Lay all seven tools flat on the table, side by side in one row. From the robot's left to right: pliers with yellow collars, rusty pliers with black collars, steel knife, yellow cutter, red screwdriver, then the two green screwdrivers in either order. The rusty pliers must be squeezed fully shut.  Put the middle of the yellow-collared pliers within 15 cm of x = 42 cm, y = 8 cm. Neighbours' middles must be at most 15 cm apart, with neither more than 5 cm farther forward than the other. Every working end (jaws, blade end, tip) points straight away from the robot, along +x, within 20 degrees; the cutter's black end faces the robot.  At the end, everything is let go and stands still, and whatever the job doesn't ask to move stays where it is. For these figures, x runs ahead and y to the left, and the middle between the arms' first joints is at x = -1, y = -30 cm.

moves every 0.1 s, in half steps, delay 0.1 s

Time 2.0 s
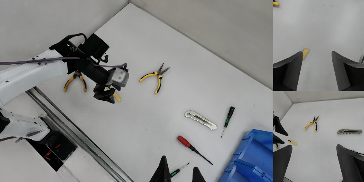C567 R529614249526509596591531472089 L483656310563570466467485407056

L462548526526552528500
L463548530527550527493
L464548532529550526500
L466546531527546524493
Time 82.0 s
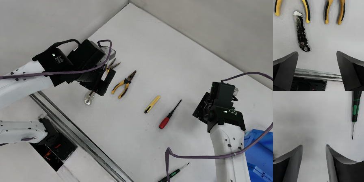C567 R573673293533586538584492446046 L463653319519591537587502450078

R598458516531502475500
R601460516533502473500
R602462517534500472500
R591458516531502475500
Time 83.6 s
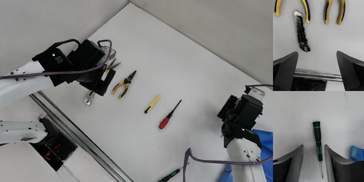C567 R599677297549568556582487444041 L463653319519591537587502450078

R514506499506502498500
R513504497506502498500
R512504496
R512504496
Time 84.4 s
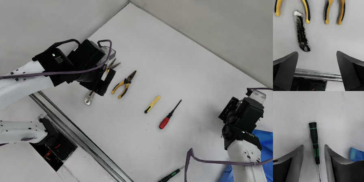C567 R601678297550566557581488443041 L463653319519591537587502450078

R497496503
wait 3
R500510497
R505518496500498500500
R506528495
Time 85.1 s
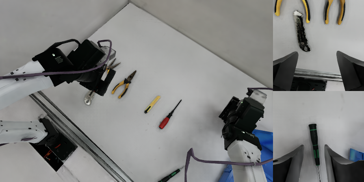C567 R601678297550565557581488443041 L463653319519591537587502450078

R506532498
R507526499500498500500
R507524499
R506522501
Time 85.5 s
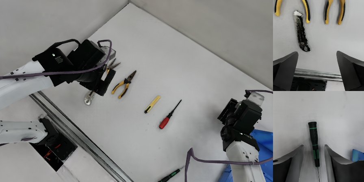C567 R601681296549565558582488444041 L463653319519591537587502450078

R506518501
R506522501
R504524499
R504524499
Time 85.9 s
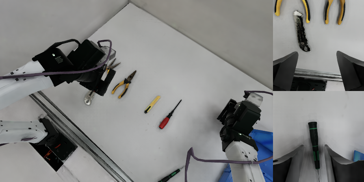C567 R601683297549565558582488445041 L463653319519591537587502450078

R503524497
R503518497
R504514499
R504510499
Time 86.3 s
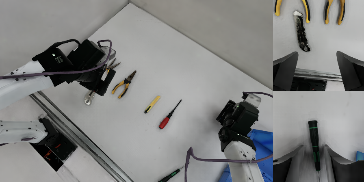C567 R601685296549565558582488445041 L463653319519591537587502450078

R504510499
R504510499
R503510497
R503510497
R502510496
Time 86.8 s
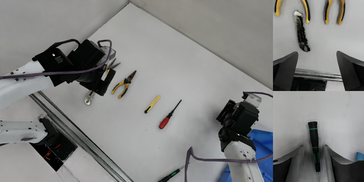C567 R602685297549564559582488444041 L463653319519591537587502450078

R500510497
R499508496
R499508496
R498508494
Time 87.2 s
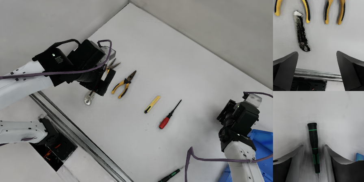C567 R602685297549564559582488444041 L463653319519591537587502450078

R498508494
R498508494
R498508494
R499508496
R499508496
R499508496496500501460
R499508496496500501460
R499506496496500501472
R501506494496500501487
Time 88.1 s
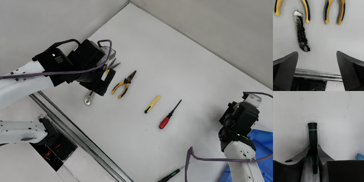C567 R602685297549564559582488445014 L463653319519591537587502450078

R501506494496500501487
R501504494496500501487
R501486494
R502466496
R500438497
R500410497
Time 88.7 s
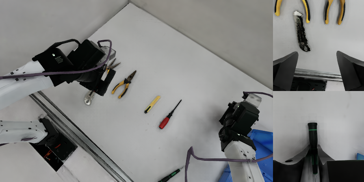C567 R602685297548566558583488445014 L463653319519591537587502450078

R502414499
R503416503505500496490
R505418509511500494490
R507418515514500491490
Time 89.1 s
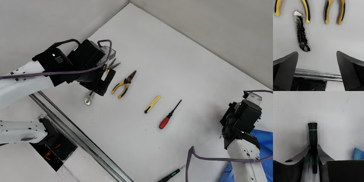C567 R601685294546571553583487446014 L463653319519591537587502450078

R508418516515502493490
R508418516516502492490
R508420519516502492490
R512426524518502490490
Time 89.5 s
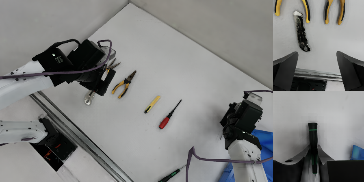C567 R601681294546571553583487446014 L463653319519591537587502450078

R511446522515502493490
R506476513509502495490
R502504506
R501514502
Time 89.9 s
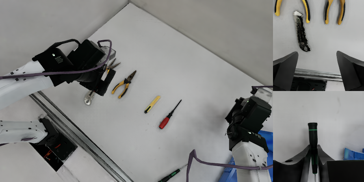C567 R602673296549565558582487445014 L463653319519591537587502450078

R500514500
R499516498
R497518497
R496520495
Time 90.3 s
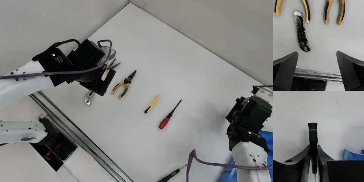C567 R603672297550564559582487444014 L463653319519591537587502450078

R496520493
R496520493495500504490
R496520493495500504490
R496516495
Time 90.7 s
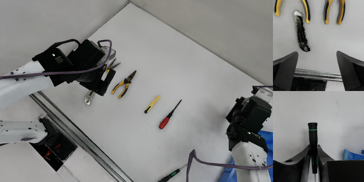C567 R603672297550564559582487444014 L463653319519591537587502450078

R495516497
R496514495
R497512497
R497510497
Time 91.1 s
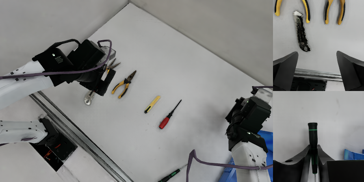C567 R603673297550564558582487444014 L463653319519591537587502450078

R497508500
R497504500
hold
hold
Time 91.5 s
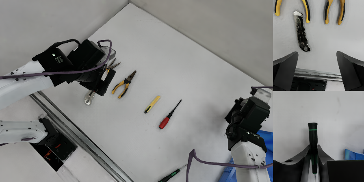C567 R603674296549565558582487444014 L463653319519591537587502450078

hold
hold
hold
hold
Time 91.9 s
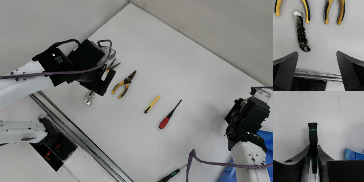C567 R602674296549566557582487444014 L463653319519591537587502450078

R500496503
R492494499500492500490
R483494498500484500490
R468490492500470500490
R456486490500460497490
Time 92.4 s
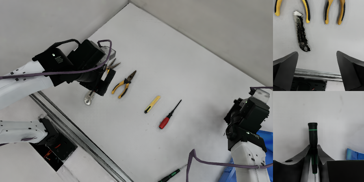C567 R600677296545568558584488448014 L463653319519591537587502450078

R448470490503450495490
R448444499511444491490
R448428506517440489490
R448428506518438490490
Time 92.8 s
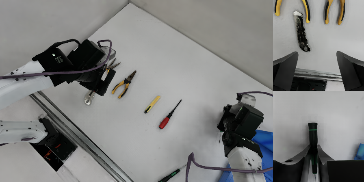C567 R591680291529571564594490468014 L463653319519591537587502450078

R448440503516438492490
R446450500515438493490
R442460496512436493490
R437462492512436493490
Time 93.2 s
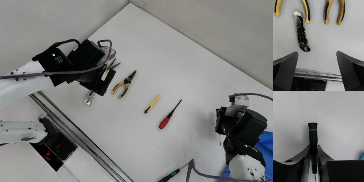C567 R584677291511569572599492493014 L463653319519591537587502450078

R434464489511436494490
R432464486511436494490
R432466486509434495490
R429470483509434495490
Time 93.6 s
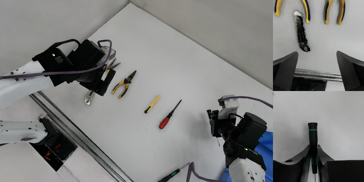C567 R576676289491568573598491520014 L463653319519591537587502450078

R428472481509434498490
R428468481509434498490
R426466483510434500490
R429462486512434498490
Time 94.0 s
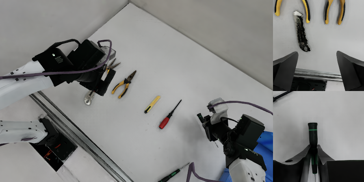C567 R568677284471568567589493545013 L463653319519591537587502450078

R434460492514438499490
R434464495513440500490
R435482493511444501490
R438500494508450504490
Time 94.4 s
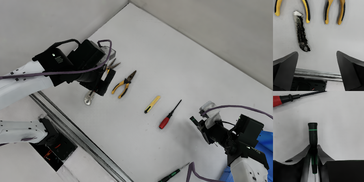C567 R561674283457567561576490565013 L463653319519591537587502450078

R452524495507462505490
R465538495504474505490
R474530500505482503490
R478524502507486505490
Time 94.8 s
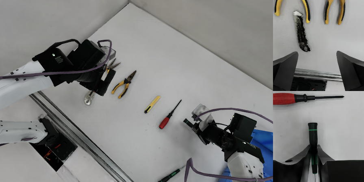C567 R558679282450567555568490573013 L463653319519591537587502450078

R478520502507488505490
R477518501507490505490
R477518498505490506490
R479514499505490506490
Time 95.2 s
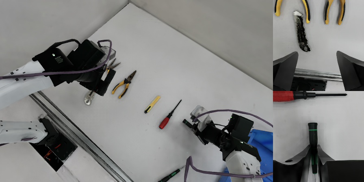C567 R558683282450567555567489574013 L463653319519591537587502450078

R480514501505490506490
R479516499505492506490
R477516498505492506490
R477516498504492507490
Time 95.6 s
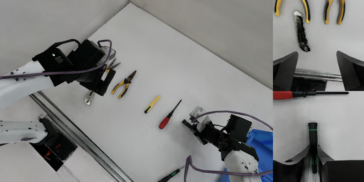C567 R558685282450567555567489574013 L463653319519591537587502450078

R479516499504492507490
R480518498502492506490
R481504495499492506539
R480488491499492506539
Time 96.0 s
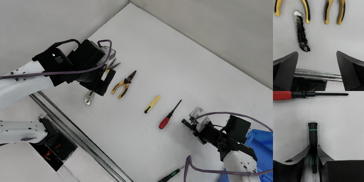C567 R558685283449565557566487574016 L463653319519591537587502450078

R480488491498492504535
R479494486494494505500
R480494485494494505500
R480494485494494505500
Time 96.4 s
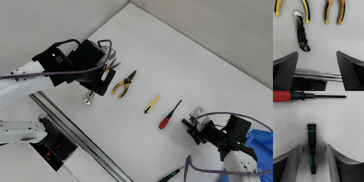C567 R558685284449564557566486574051 L463653319519591537587502450078

R480494485495494504500
R480494485495494504500
R483494488495494504500
R485494491497494503500
R489492496
R496492501
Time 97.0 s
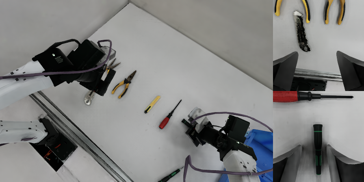C567 R556685282446565554565491576051 L463653319519591537587502450078

R500492503
R501492504
R502492506
R502492506
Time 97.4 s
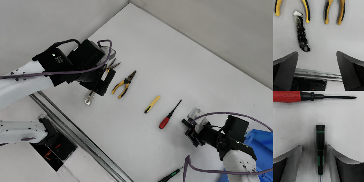C567 R555685281445565553564491577051 L463653319519591537587502450078

R502492506
R502492506
R504492505
R505492506
R505492506
R505492506
R505494506
R504494505
R504496505
R504498505
R504498505
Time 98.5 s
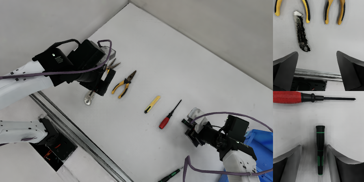C567 R555684282446565554564490576051 L463653319519591537587502450078

R503500503
hold
hold
hold
hold
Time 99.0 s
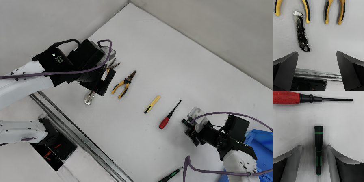C567 R555684282446564554564489576051 L463653319519591537587502450078

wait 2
R500478497
R500454497
R500434497497512500500
R502422499496522498500
R502446493490538498500
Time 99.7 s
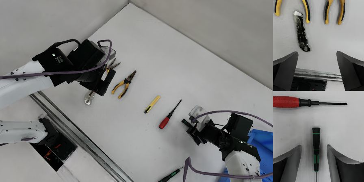C567 R556676283449564557565486574051 L463653319519591537587502450078

R501478492483550498500
R500510490479556499500
R503532487476562502500
R510536490477566501500
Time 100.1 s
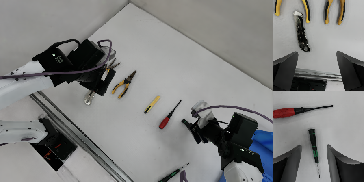C567 R555670283462567564579487560051 L463653319519591537587502450078

R515528493480568501500
R517520496483568498500
R516516497486568499500
R516518495486568499500
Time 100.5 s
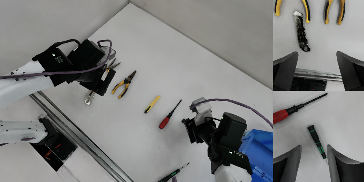C567 R556671283481573566592490538051 L463653319519591537587502450078

R516520492484568500500
R518520490484568500500
R519520492484570500500
R519518492484570500500
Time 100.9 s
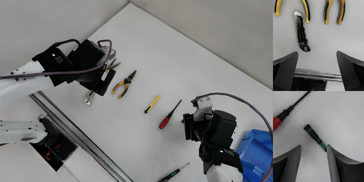C567 R556672283497576564598491515051 L463653319519591537587502450078

R518516493484570503500
R519514495484570503500
R520518496484570503500
R518530490480570504496
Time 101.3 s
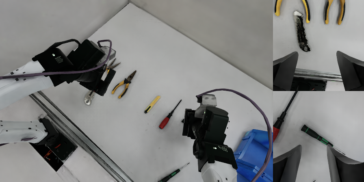C567 R557670284513579560599493488051 L463653319519591537587502450078

R517536486478568505500
R515536483478568505500
R516534482479568506500
R515532483479570506500
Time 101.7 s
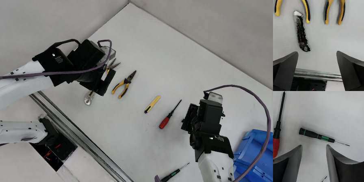C567 R558671285526583548591495459048 L463653319519591537587502450078

R513532481479570506500
R514534479479568506500
R511534476479568506500
R513536474479568506500
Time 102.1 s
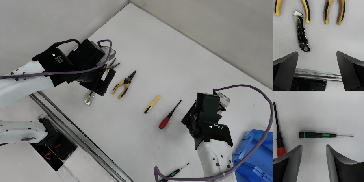C567 R559671285533587536576498435048 L463653319519591537587502450078

R511534476481568505500
R513534474481566505500
R511534473481566505500
R513532471481566505500
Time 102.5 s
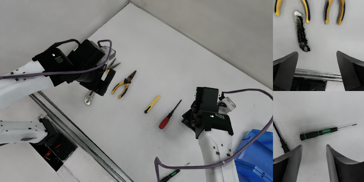C567 R559672286535591524555500417048 L463653319519591537587502450078

R514534470481566505500
R516534469479568506495
R516534469479568506495
R517534468482566507500
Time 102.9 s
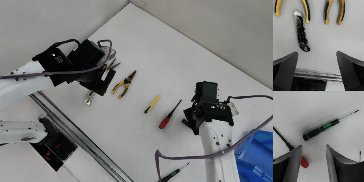C567 R558672287533593512531501405044 L463653319519591537587502450078

R518534465482566507500
R515534465484566508500
R512534470485566510500
R507536471486566511500
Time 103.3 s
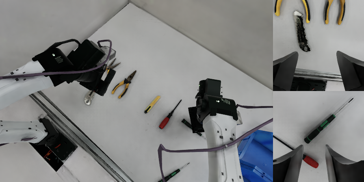C567 R560672286530595503503502400044 L463653319519591537587502450078

R507536471487566513500
R506536469487564513500
R507534471487564513500
R507534474489564512500
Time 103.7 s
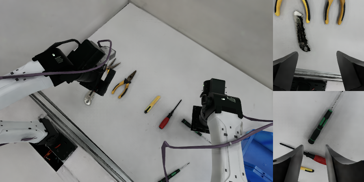C567 R561673286523597497475503403044 L463653319519591537587502450078

R505534475489564512500
R505536475489564512500
R505536475490564510500
R506536472488548507500
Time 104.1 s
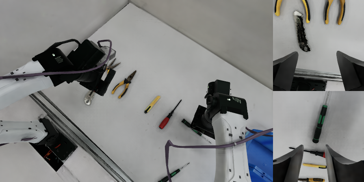C567 R562672286515599495450504414044 L463653319519591537587502450078

R504536471485534504500
R502536467481520502500
R502538465480512501500
R502538465480508501500
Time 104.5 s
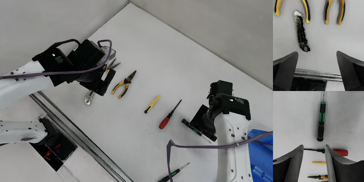C567 R562672287513599496440504420044 L463653319519591537587502450078

R502538465480506501500
R503536466480506501500
R503532472483504501500
R505522481489502499500
